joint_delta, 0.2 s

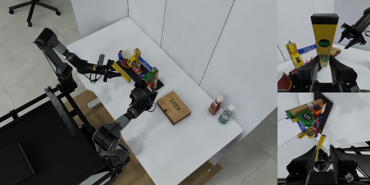R joints 17 72 -51 53 54 43, 248 -100 201, 27 74 -62, -70 -29 -65, 39. L joints -54 73 -20 -14 -48 13, 242 46 193, 73 -69 -4, -69 -73 -4, 28. Camera -151 -672 1291, 31 42 -85, 81 -59 0

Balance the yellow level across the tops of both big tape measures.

R500496506500492498501 L488507483472490397472
